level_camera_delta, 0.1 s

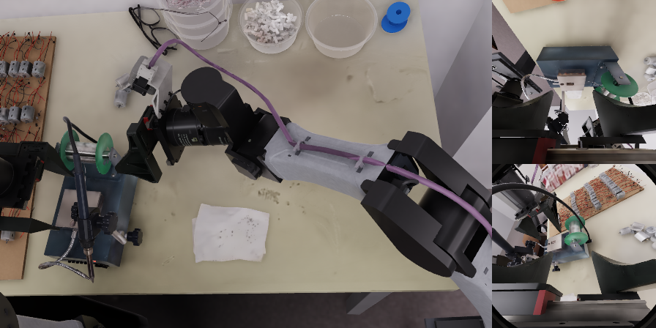R -261 698 305, -98 19 10, 17 41 90, 86. L -385 716 226, 8 100 -1, 12 0 99, 87. Camera 848, -10 93 36, 99 11 0

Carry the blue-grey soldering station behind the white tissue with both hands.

R488519503500502497501 L499501498499499501501
